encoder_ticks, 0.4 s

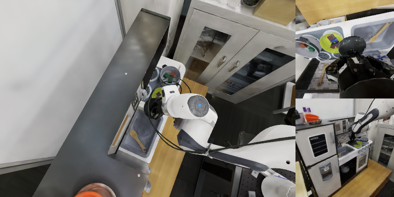R joints -15 36 4 -93 -4 153 1, 778 -160 107, 41 -9 -91, 20 98 -1, 30. Camera 744 28 841, 11 -28 -95, -93 -36 0
1879,2454,2088,986,2003,3789,2061,30

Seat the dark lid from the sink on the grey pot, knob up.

1814,2467,2106,1021,2030,3765,1986,0
